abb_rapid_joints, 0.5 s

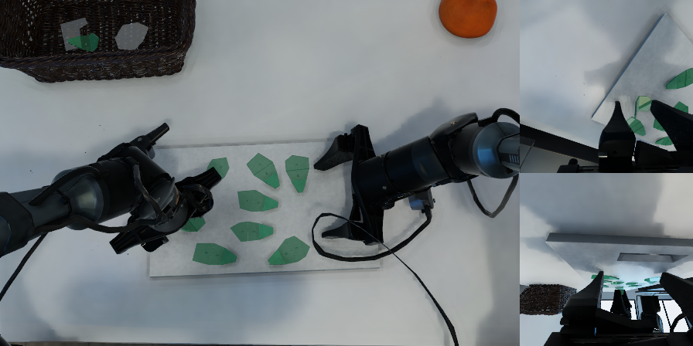R joints 20 114 -45 75 41 37, 250 -67 26, -6 65 -76, -100 -9 0, 95. L joints -39 98 -40 2 33 -77, 210 142 33, 5 -5 -100, 61 -79 7, 53. Camera 4 -4 851, 32 4 -95, 3 -100 -3
T_ROB_R: MoveAbsJ [19.7,113.7,-44.7,75.4,40.8,37.4], vmax, fine, tool0;
T_ROB_R: g_MoveTo 95.2;
T_ROB_L: MoveAbsJ [-38.8,98.0,-40.5,1.9,33.0,-77.0], vmax, fine, tool0;
T_ROB_L: g_MoveTo 53.3;

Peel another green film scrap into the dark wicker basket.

T_ROB_R: MoveAbsJ [19.9,116.2,-43.5,74.2,36.8,39.0], vmax, fine, tool0;
T_ROB_R: g_MoveTo 94.6;
T_ROB_L: MoveAbsJ [-39.2,99.9,-38.9,1.7,31.0,-77.4], vmax, fine, tool0;
T_ROB_L: g_MoveTo 53.7;
